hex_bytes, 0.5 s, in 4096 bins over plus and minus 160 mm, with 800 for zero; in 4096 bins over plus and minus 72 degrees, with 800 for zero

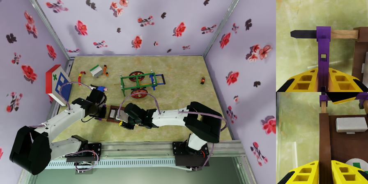R -98 785 252, -69 71 11, 16 0 99, 17. L -226 790 310, 7 97 24, 99 -3 -16, 12. Camera 847, 0 86 50, 100 0 0

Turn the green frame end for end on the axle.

8177F47FC8048047FCFFF85A8697E07C5800805BE2
